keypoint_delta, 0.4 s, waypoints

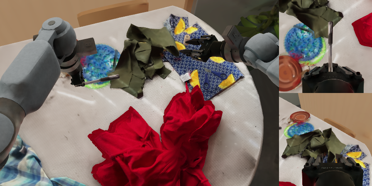R 154 1117 626, -65 64 41, 52 -2 85, 37. L -187 1132 497, 9 100 3, 24 1 -97, 11. Camera 1236, 0 93 38, 100 0 0

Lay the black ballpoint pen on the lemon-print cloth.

R432453491516522426468521428 L538497507507498512513498490
